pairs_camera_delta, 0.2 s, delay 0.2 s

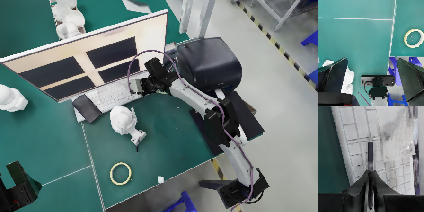R -86 -87 867, -71 14 69, -22 -97 -4, 7. L -364 226 447, -18 -4 98, 92 -36 16, 87. Camera 806, 1 -39 -92

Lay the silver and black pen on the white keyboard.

R: position x=+0 y=+1 z=+1 rotation rx=+0.0 ry=+0.1 rz=+0.0 grip=+11 | L: position x=+0 y=+0 z=+0
